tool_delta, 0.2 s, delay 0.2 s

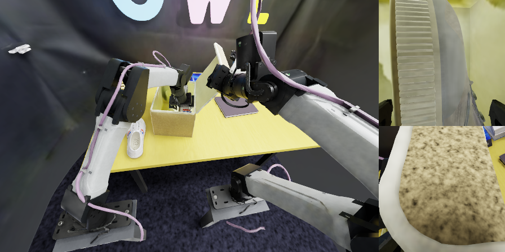R 116 238 418, -21 47 86, 90 44 -2, 55. L 9 483 559, 20 92 33, 98 -20 -5, 76. Camera 549, 6 75 66, 100 -8 0

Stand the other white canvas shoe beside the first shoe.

R500500500500500500501 L498499502501500500500
